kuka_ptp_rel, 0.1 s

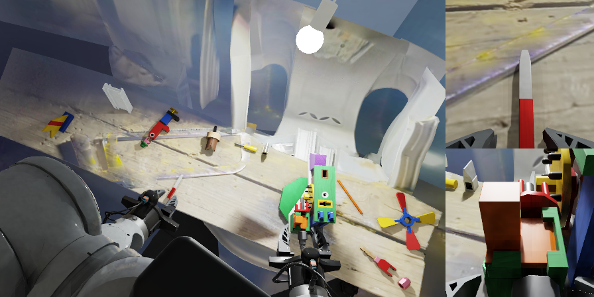R joints -114 -58 51 -97 14 -3 -12, 270 -54 78, 73 46 -51, 53 -85 0, 54. L joints 131 -49 -57 -93 -42 -18 32, 162 262 11, 70 8 -71, 14 -99 3, 27. Camera 78 26 972, 27 19 -94, 59 -81 0

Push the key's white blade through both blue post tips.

R: PTP_REL {A1 -0.04, A2 -0.02, A3 -0.02, A4 0.05, A5 -0.04, A6 -0.08, A7 -0.06}
R: GRIP(50.4)
L: PTP_REL {A1 0.05, A2 0.04, A3 -0.01, A4 -0.12, A5 0.05, A6 0.04, A7 0.10}
L: GRIP(22.3)
